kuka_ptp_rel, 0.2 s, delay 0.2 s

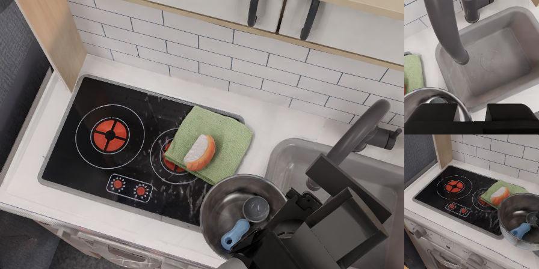R joints -39 97 63 -29 -13 -10, 300 -201 142, 48 -11 -87, -40 -91 -11, 5. Camera 177 -136 812, 34 10 -93, 28 -96 0

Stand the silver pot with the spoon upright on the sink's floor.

PTP_REL {A1 -3.26, A2 4.02, A3 4.54, A4 -1.23, A5 -1.58, A6 -3.17}
GRIP(0.0)
